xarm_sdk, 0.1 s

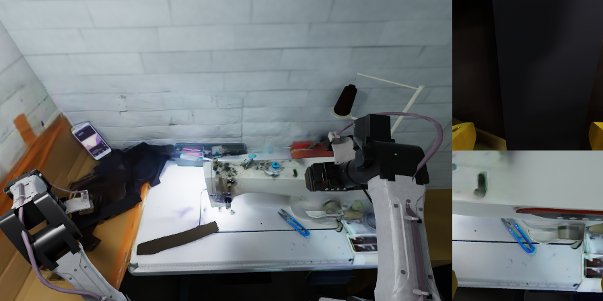R 279 -279 310, 48 2 -88, 4 -100 0, 94. L 307 542 48, -2 0 -100, -85 -53 1, 73. Camera -85 0 821, 68 -1 -73, -3 -100 -1
right.set_servo_cartesian([278.6, -278.8, 310.3, 179.9, -28.8, 2.1])
right.set_gripper_position(850)
left.set_servo_cartesian([306.9, 542.0, 47.9, 179.2, 0.5, -58.2])
left.set_gripper_position(658)

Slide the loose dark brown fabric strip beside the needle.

right.set_servo_cartesian([278.7, -278.8, 310.4, 179.9, -28.8, 2.1])
left.set_servo_cartesian([305.2, 536.2, 44.9, 178.3, 0.0, -58.6])
left.set_gripper_position(614)
